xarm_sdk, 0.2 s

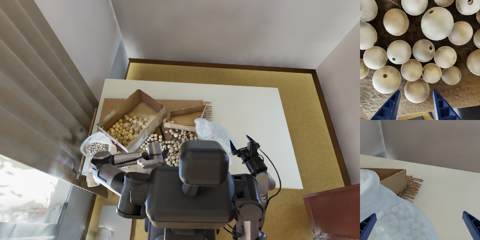R 334 -305 236, 92 29 -28, 31 -95 2, 101. L 176 161 36, -7 -3 -100, -29 -96 5, 37. Camera -102 42 1315, 46 0 -89, 2 -100 1
right.set_servo_cartesian([334.1, -305.0, 236.4, 176.2, -73.6, 21.4])
right.set_gripper_position(850)
left.set_servo_cartesian([175.8, 160.9, 35.6, 176.9, 3.5, -17.2])
left.set_gripper_position(315)

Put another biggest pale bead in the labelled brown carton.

left.set_servo_cartesian([174.9, 161.0, 31.5, 176.9, 3.6, -17.2])
left.set_gripper_position(308)
